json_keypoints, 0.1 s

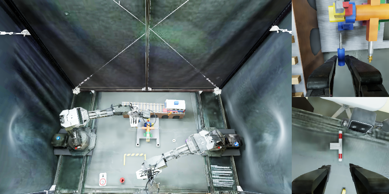R -222 -19 63, -26 -7 -96, -24 97 0, 31. L 137 64 92, 0 -25 -97, -100 2 0, 12. Camera -228 7 1228, 44 0 -90, 0 -100 0
{"right": {"points": [-191.5, -11.4, 178.7, -216.2, -44.3, 63.1, -228.7, 5.6, 63.0]}, "left": {"points": [138.0, 93.9, 207.8, 121.6, 64.6, 91.5, 153.2, 63.9, 91.5]}}

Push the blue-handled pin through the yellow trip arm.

{"right": {"points": [-191.6, -11.3, 179.0, -216.3, -44.2, 63.4, -228.6, 5.3, 63.3]}, "left": {"points": [140.2, 87.0, 214.6, 130.4, 54.7, 99.0, 150.4, 54.2, 99.1]}}
